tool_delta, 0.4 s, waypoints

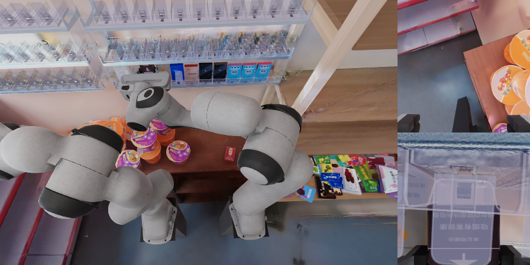R -225 563 651, 1 -2 100, -100 5 1, 52. L -704 759 335, 0 100 0, 31 0 95, 78. Camera 1104, -2 85 52, 100 2 0

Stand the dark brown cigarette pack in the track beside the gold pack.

R508502500500500503498 L500500500
